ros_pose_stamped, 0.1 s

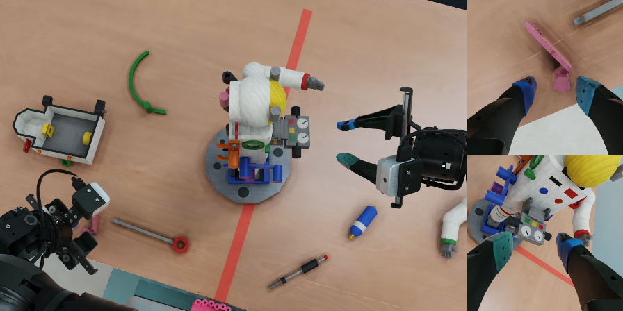R 332 -118 250, 4 92 -40, 71 26 66, 38. L 129 261 24, 22 -7 -97, -50 -86 -5, 34. Camera 60 -38 912, 30 9 -95, 28 -96 0
right_pose: {position: {x: 0.3318, y: -0.1185, z: 0.2499}, orientation: {x: -0.329, y: -0.769, z: -0.512, w: 0.195}}
right_gripper: {position: 0.0383}
left_pose: {position: {x: 0.1290, y: 0.2610, z: 0.0243}, orientation: {x: 0.958, y: -0.262, z: 0.115, w: 0.005}}
left_gripper: {position: 0.0341}

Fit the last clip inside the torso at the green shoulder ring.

right_pose: {position: {x: 0.3317, y: -0.1183, z: 0.2502}, orientation: {x: -0.328, y: -0.770, z: -0.512, w: 0.195}}
right_gripper: {position: 0.0393}
left_pose: {position: {x: 0.1320, y: 0.2572, z: 0.0147}, orientation: {x: 0.959, y: -0.260, z: 0.115, w: 0.011}}
left_gripper: {position: 0.0301}
